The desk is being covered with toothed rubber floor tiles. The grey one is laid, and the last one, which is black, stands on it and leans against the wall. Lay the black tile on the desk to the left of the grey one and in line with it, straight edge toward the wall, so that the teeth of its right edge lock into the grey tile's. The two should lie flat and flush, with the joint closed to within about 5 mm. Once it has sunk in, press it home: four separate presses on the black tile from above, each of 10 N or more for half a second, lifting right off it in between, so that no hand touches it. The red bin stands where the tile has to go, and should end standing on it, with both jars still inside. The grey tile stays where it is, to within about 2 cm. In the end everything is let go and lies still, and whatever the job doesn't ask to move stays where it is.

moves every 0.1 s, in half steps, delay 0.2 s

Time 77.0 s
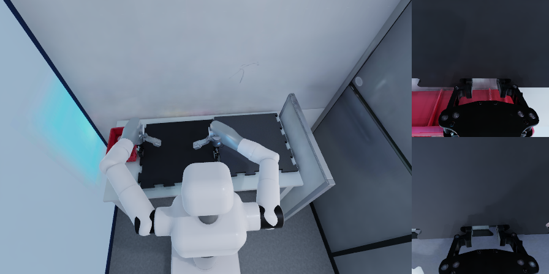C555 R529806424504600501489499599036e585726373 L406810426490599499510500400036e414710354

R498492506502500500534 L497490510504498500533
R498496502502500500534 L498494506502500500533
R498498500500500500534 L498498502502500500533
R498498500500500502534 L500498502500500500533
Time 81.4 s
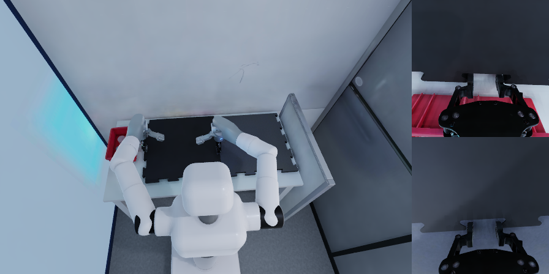C555 R533808435504600506488495599033e580717375 L410810436490599504513505401032e421714359

hold
hold
hold
hold
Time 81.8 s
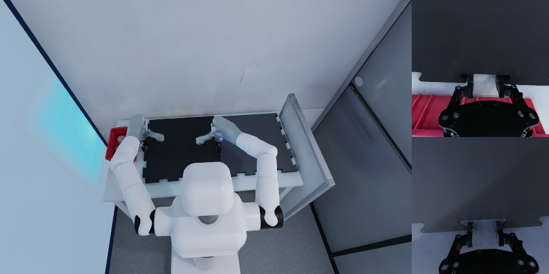C555 R533808435504600506488495599033e580717375 L410811436490599504513505401032e421714359

R491492517505498508467 L502476498
R484486533513496517467 L500452496500498498500
R479482549516494525480 L498418496502494498500
R473484552518494529500 L498402494504494498500
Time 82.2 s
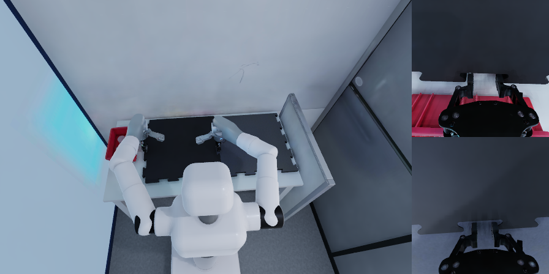C555 R532808436502600507487493599021e580717375 L411810435490599503512505401032e421714359

R472490556520496531500 L476402492513478491500
R472496554518496531500 L451414487517460485500
R474504554518496529500 L431442484521448481500
R476508557520496529500 L431468488523444479500
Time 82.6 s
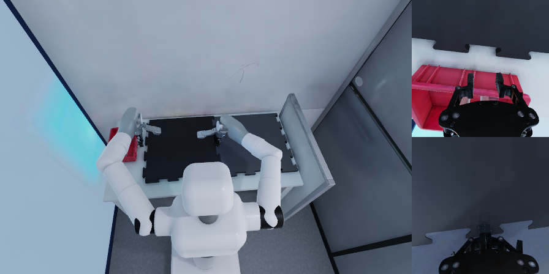C555 R526804449479595522486475596000e586720374 L407791433494600507525509404032e412703351

R481512545514496525500 L425488483521442479500
R488514535511498519500 L423494483523444479500
R491516517505500510500 L423498483523444477500
R498518502 L423502479521444477500
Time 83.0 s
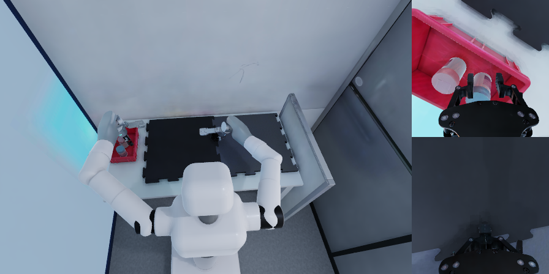C555 R521806459461586532489461591000e587725372 L392785431502597523563517424032e400702338

R500516496 L423500481521442479500
R503516492 L423500481521442479500
R505520488 L423502481521444479500
R507526484 L421502481521444479500
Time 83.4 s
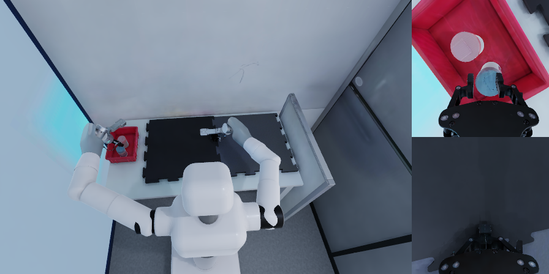C555 R521809460459585533490459591000e586728372 L376784428503591540591515460032e392707325

R507526484 L433502482519452483500
R507526484 L443502484515460485500
R507526484 L463502490511472489500
R507526484 L468500492508480493500
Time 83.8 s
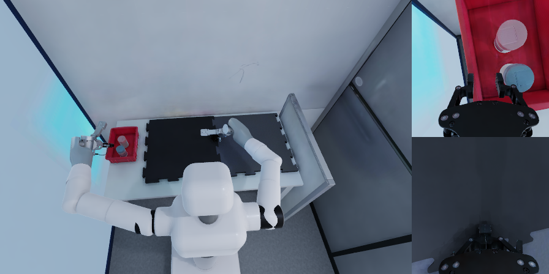C555 R521809460458584535491458590000e587728371 L362784425497585553600506495032e388711316

R507526484 L484500495504490496500
R507526484 L494500498
R507526484
R507526484
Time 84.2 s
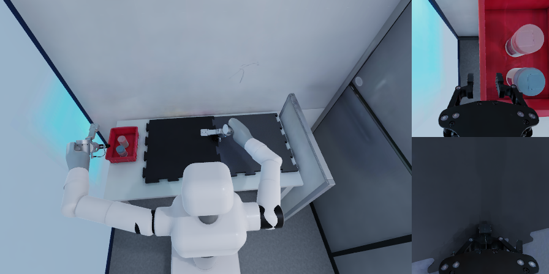C555 R521809460457583535491458590000e587728371 L356785423494582557599500510032e388712313

R507526484
R507526484
R507526484
R507526484
R505504486
R501482488
R503474450
R505468420
R505490420
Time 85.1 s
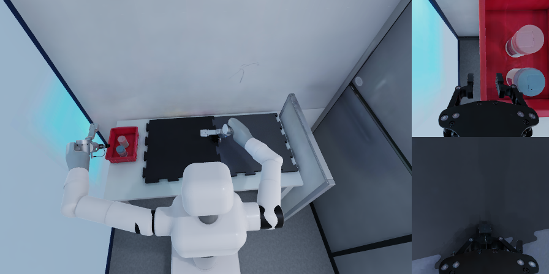C555 R521808458459585533490460591000e588728371 L356784423494582557599500511032e388712313

R500508438
R500518466
R503520486
R506518494
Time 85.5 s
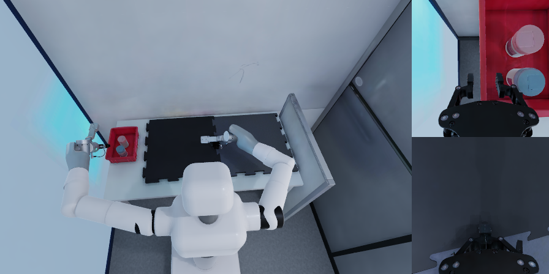C555 R522807444459585533490460591000e601726367 L356784423494582557599500511032e388712313

R509520491
R509522487
R513528483
R513528483
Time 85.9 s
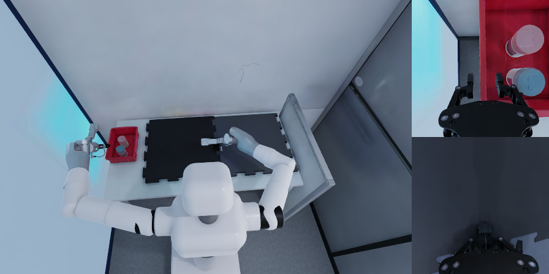C555 R522809443458584534490459591000e602728366 L356784423494582557599500511032e388712313

R511526485
R511526485496500496500
R511526485496500496500
R511526485496500496500
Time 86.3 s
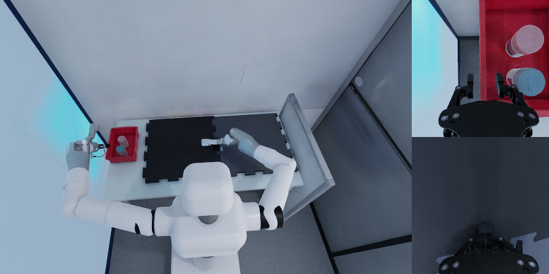C555 R522809443457583535491457590000e603728365 L356784423494582557599500510032e388712313

R511526485496500496500
R511526485494500496500
R511528485494500496500
R513528485494500496500
R513526485496500496500
R513526485496500496500
R511526485496500496500
R511528485494500496500
R507504486494500496500
R503480490494500496500
R505474450
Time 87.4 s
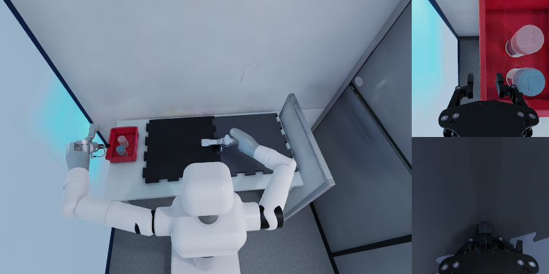C555 R522809443457583535490457590000e604728365 L356784423494582557599500510032e388712313

R507468420
R507492420
R502512440
R502520468
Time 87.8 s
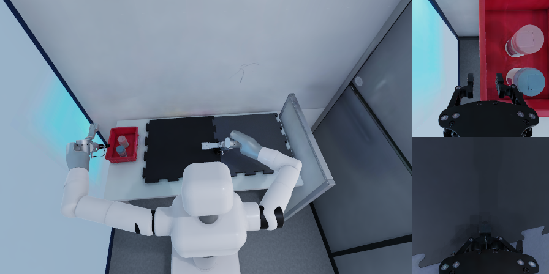C555 R524805432459585533490460591000e609726362 L356784423494582557599500510032e388712313

R503520486
R506518492
R509520489
R511524485
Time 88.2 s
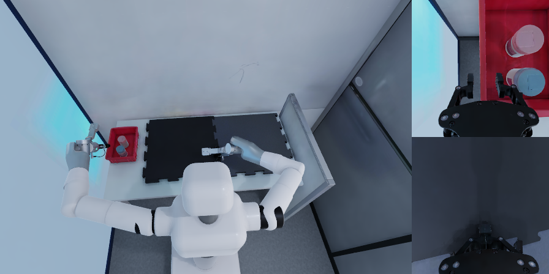C555 R524808425459585533490460591000e613727359 L356784423494582557599500510032e388712313

R515530479
R515530479
R513530481494500496500
R513530481494500496500
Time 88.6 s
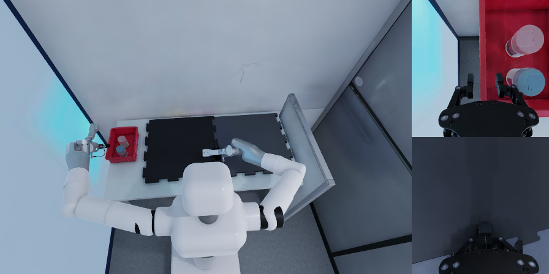C555 R524809425457583536490457590000e614728358 L356784423494582557599500511032e388712313

R515530481494500496500e503514492
R515530481494500496500
R513530481492502495500
R513530481492502495500
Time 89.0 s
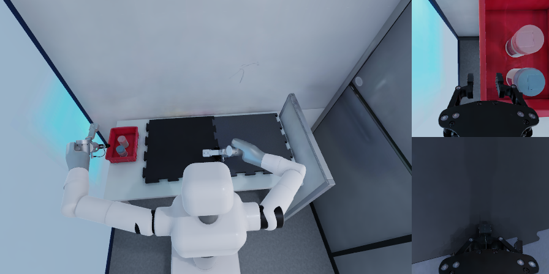C555 R524809425457583536490456589000e614729358 L356784423494582557599500511032e388712313

R515530481492502495500
R515530481492502495500
R513530481494502496500
R513530481494502496500
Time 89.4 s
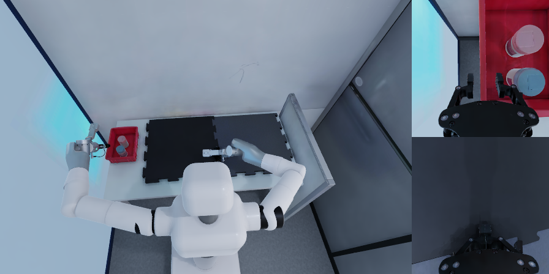C555 R524809425457583536490456589000e614729358 L356784423494582557599500511032e388712313

R515530481492500495500
R515530481492500495500
R507504484492500495500
R501480490492500495500
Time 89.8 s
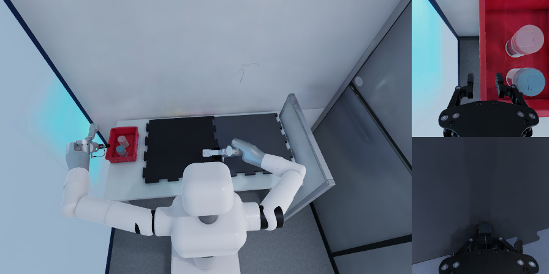C555 R524809425457583536490456589000e614729357 L356784423494582557599500511032e388712313

R503474452
R503468420
R507492418
R504512440
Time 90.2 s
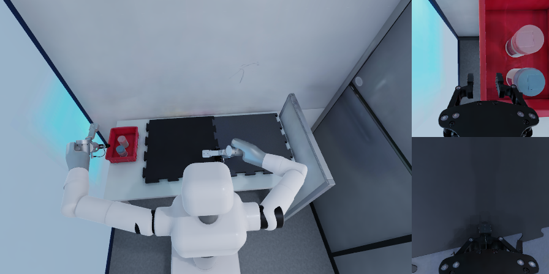C555 R525806419459585533490460591000e616728357 L356784423494582557599500511032e388712313

R504522468
R503520486
R506518492
R509518489
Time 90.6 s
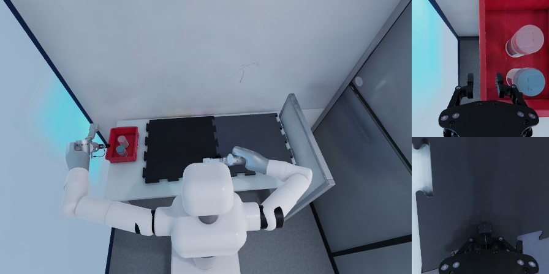C555 R526807408459585533489460591000e621728352 L356784423494582557599500511032e388712313

R513520485
R515528481
R515526481
R515526481494502496500
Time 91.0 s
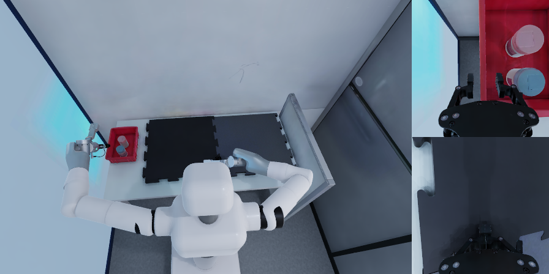C555 R526809408457583535490457590000e621729351 L356784423494582557599500511032e388712313

R515526481494502496500
R515526481494502496500
R515526481494502496500
R515526481492502495500
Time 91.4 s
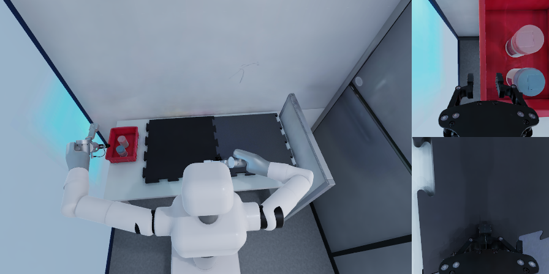C555 R526809408457583536490456589000e622729350 L356784423494582557599500511032e388712313

R515526481492500495500
R515526481492500495500
R515526481492502495500
R515526481492502495500
R515526481492502495500
R515526481492502495500
R519506487492502495500 L500510506
R522486495492502495500 L499520514
R525454510494500498500 L498534524
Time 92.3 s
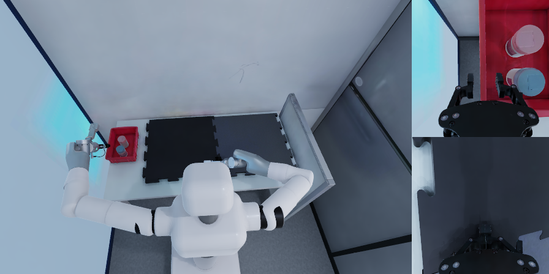C555 R526809408457583536490456589000e622729350 L356785423494582557599500511032e388712314

R520422527 L498544528
R516406537 L496552530
R516406535 L496554532
R514420531 L496548528
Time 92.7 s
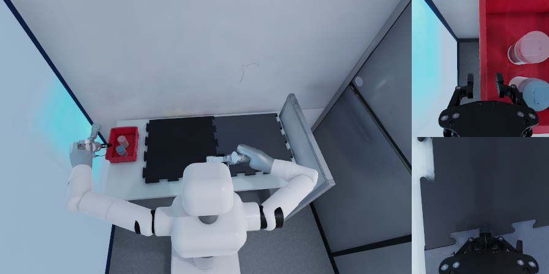C555 R531802408459586531489461591000e624725349 L356790428494582558599500511032e389714319

R510434527 L497540522
R507456516 L495526514
R505470512 L497518510
R503486508 L498508506
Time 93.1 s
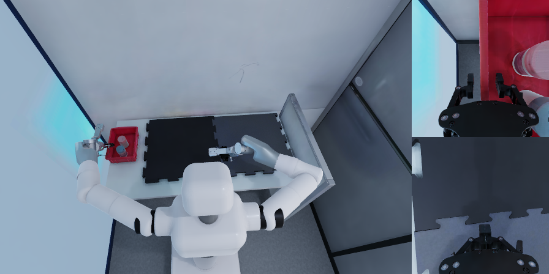C555 R533786413458585532489460591000e626718349 L355799434494582557599500511032e394718329

R502492506 L502504502
R502496504
R502496502
R502496502
